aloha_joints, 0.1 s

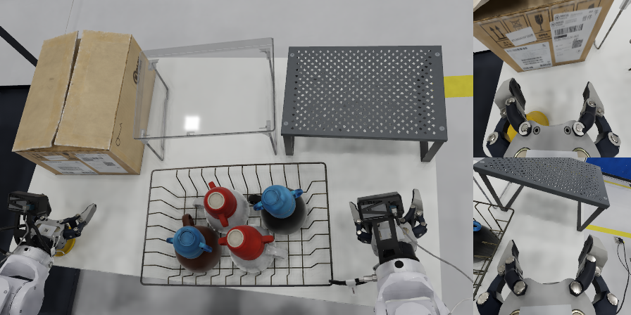R joints -100 -66 92 -104 -77 0 -1, 374 -337 118, 92 7 -37, 14 -98 15, 107. L joints 99 -64 -92 -102 75 0 -2, 368 333 93, 91 -7 -42, -12 -99 -10, 107. Camera 155 -209 887, 36 19 -91, 6 -98 -18
[1.732, -1.120, -1.609, -1.779, 1.303, -0.007, -0.026, 1.00, -1.741, -1.145, 1.605, -1.807, -1.336, 0.004, -0.009, 1.00]

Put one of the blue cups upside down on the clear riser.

[1.741, -1.117, -1.616, -1.800, 1.299, -0.006, -0.040, 1.00, -1.741, -1.145, 1.605, -1.807, -1.336, 0.004, -0.009, 1.00]
